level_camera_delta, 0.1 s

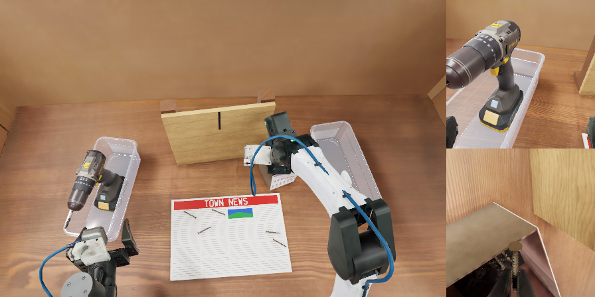R 147 829 409, -4 93 37, 1 -37 93, 5. L -288 724 171, -20 24 95, 98 -2 21, 95. Camera 933, -1 88 47, 100 1 0

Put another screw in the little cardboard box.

R513527495494503496495 L500500500500500500501
